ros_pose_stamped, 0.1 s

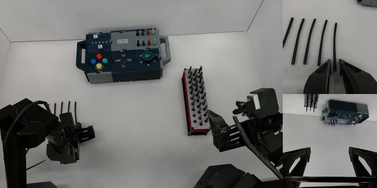R 168 -247 385, 79 22 -57, -23 97 6, 71. L 300 208 14, 74 10 -66, 13 -99 1, 13. Camera -31 -39 931, 43 -2 -90, -9 -100 -2
right_pose: {position: {x: 0.1677, y: -0.2471, z: 0.3854}, orientation: {x: -0.089, y: 0.882, z: 0.080, w: 0.456}}
right_gripper: {position: 0.0712}
left_pose: {position: {x: 0.3001, y: 0.2079, z: 0.0145}, orientation: {x: -0.910, y: -0.062, z: -0.410, w: 0.025}}
left_gripper: {position: 0.0134}

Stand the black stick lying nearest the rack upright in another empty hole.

right_pose: {position: {x: 0.1676, y: -0.2471, z: 0.3856}, orientation: {x: -0.089, y: 0.882, z: 0.081, w: 0.456}}
left_pose: {position: {x: 0.2986, y: 0.2066, z: 0.0124}, orientation: {x: -0.913, y: -0.058, z: -0.404, w: 0.024}}
left_gripper: {position: 0.0000}
